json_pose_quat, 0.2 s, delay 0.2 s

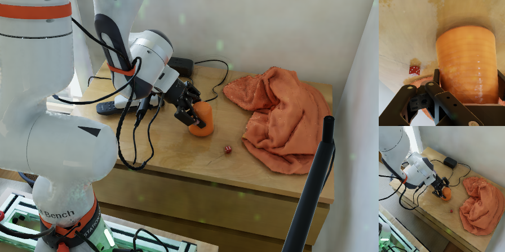R 463 -159 49, 12 -69 -71, 99 17 0, 68. Camera -369 -380 876, 67 22 -71, 30 -95 0
{"arm": {"position": [0.463, -0.159, 0.049], "rotation": [0.289, 0.596, 0.708, -0.245], "gripper": 0.068}}

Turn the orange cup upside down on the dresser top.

{"arm": {"position": [0.467, -0.159, 0.043], "rotation": [0.290, 0.598, 0.706, -0.245], "gripper": 0.050}}
